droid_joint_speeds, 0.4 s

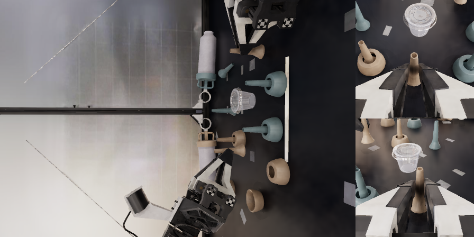R joints 24 34 53 70 -83 -4, 55 -102 44, 70 70 -11, 71 -71 0, 8. L joints 12 7 59 -6 -36 2, 95 78 57, 23 -83 -51, -96 -28 1, 9. Camera -311 7 198, 99 2 -14, -14 0 -99

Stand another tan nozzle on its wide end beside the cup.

[-0.01, 0.07, -0.03, -0.01, -0.02, 0.04, 1.00, 0.00, 0.10, 0.00, 0.01, -0.10, -0.01, 1.00]
